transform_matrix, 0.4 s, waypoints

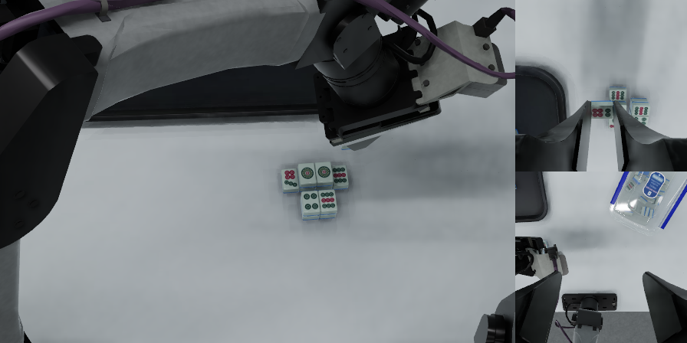R 271 -275 314, 49 0 -87, -1 -100 0, 87. L 241 -109 73, 8 -43 -90, -99 -9 -4, 22. Camera -114 -1 717, 43 -1 -90, 0 -100 1
right matrix: 0.874 -0.009 0.486 0.271 -0.009 -1.000 -0.003 -0.275 0.486 -0.001 -0.874 0.314; gripper: 0.087
left matrix: 0.069 -0.995 0.075 0.241 -0.898 -0.095 -0.431 -0.109 0.435 -0.038 -0.899 0.073; gripper: 0.022

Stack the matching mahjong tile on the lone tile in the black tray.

left matrix: 0.070 -0.997 0.034 0.345 -0.909 -0.077 -0.409 -0.062 0.411 -0.002 -0.912 0.074; gripper: 0.012
